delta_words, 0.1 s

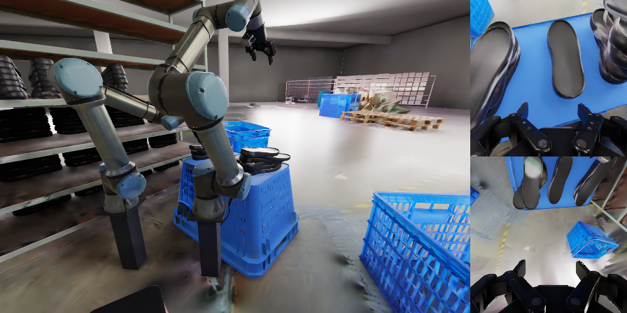R 134 -132 1029, 30 72 63, -77 -20 60, 88. L -152 336 1094, 33 91 25, 58 2 -82, 87. Camera 920, 0 32 95, 100 1 0

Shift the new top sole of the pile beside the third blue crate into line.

R right 0 tipaway 0 L left 58 up 26 away 38 tipnear 2 cw 2 tipleft 2 open 1
